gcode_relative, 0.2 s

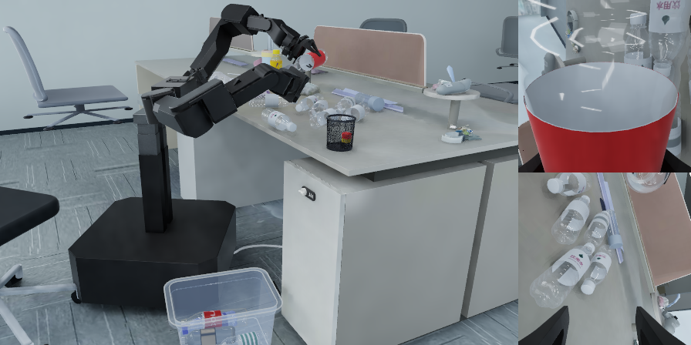R 498 -215 911, 38 89 -25, 48 4 88, 49. L 539 48 969, 78 -32 -54, -46 31 -84, 58. Camera 528 -1825 1189, -10 93 -34, 99 11 0

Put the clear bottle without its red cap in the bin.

T1 G91 G1 X-19.0 Y29.0 Z13.8 A12.2 B8.0 C-0.8 S49.8
T2 G91 G1 X0.0 Y0.0 Z0.0 A0.0 B0.0 C0.0 S47.3
